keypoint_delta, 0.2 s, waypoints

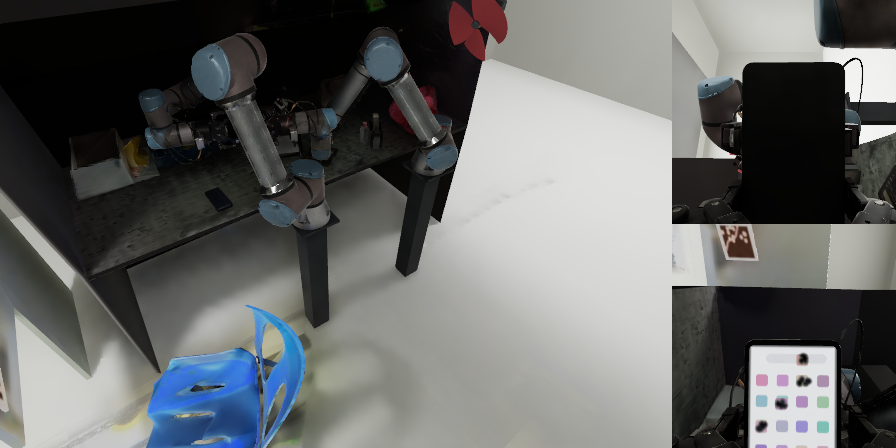R -314 630 1137, -96 0 -28, 0 -100 1, 88. L -332 632 1173, 96 0 28, 1 100 0, 80. Camera 917, 0 69 72, 100 0 0

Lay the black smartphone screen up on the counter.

R490500498500482500500518500 L500501500500489499500510498
